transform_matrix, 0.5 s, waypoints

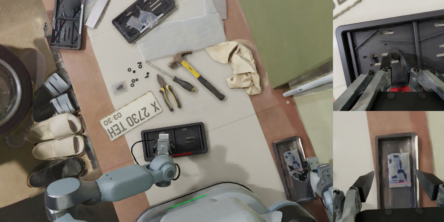R 2 -495 109, 33 -4 -94, -12 -99 0, 75. L 286 3 33, 30 -11 -95, -34 -94 0, 17. Camera 279 -23 1435, 10 -2 -99, -35 -94 -1
right matrix: 0.935 -0.123 0.332 0.002 -0.116 -0.992 -0.040 -0.495 0.335 -0.001 -0.942 0.109; gripper: 0.075
left matrix: 0.889 -0.344 0.304 0.286 -0.326 -0.939 -0.110 0.003 0.323 -0.001 -0.946 0.033; gripper: 0.017

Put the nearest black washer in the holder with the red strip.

right matrix: 0.935 -0.123 0.333 0.002 -0.116 -0.992 -0.040 -0.495 0.335 -0.001 -0.942 0.109
left matrix: 0.888 -0.345 0.303 0.283 -0.326 -0.939 -0.112 0.002 0.323 0.001 -0.946 0.025; gripper: 0.009
